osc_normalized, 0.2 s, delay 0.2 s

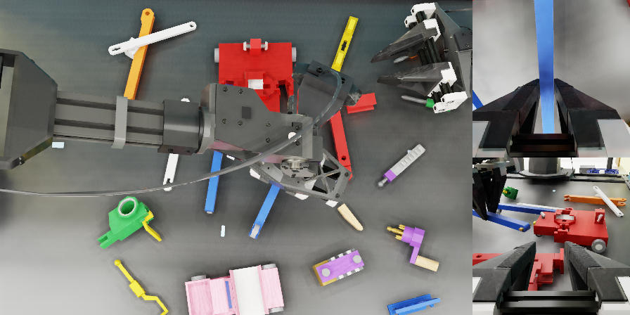R 189 -199 76, -23 97 3, 97 23 -1, 27. L 35 -58 43, 6 3 -100, -40 -91 -6, 11. Camera -149 -10 780, 27 2 -96, 3 -100 -1

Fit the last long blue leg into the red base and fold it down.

[0.000, 0.000, 0.000, 0.000, 0.000, 0.000, 0.01, -0.022, 0.019, 0.034, 0.036, -0.056, -0.223, 1.00]
